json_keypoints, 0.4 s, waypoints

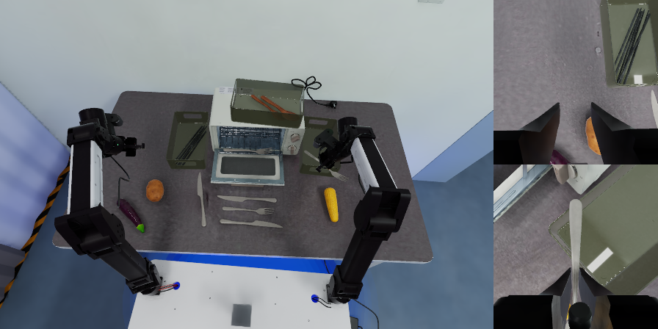R 435 -275 118, 22 21 -95, 71 -71 1, 8. L 398 418 205, 47 -1 -88, 0 -100 0, 34. Camera -90 8 939, 52 0 -85, 4 -100 2
{"right": {"points": [407.9, -300.0, 232.6, 424.9, -264.8, 118.3, 444.4, -284.5, 118.5]}, "left": {"points": [340.8, 419.0, 310.5, 397.5, 391.0, 204.9, 397.7, 445.5, 204.7]}}

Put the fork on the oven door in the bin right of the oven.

{"right": {"points": [513.6, -307.3, 202.0, 541.2, -277.1, 88.8, 550.2, -294.9, 88.0]}, "left": {"points": [340.7, 419.1, 310.5, 397.3, 390.7, 204.9, 397.6, 446.1, 204.7]}}
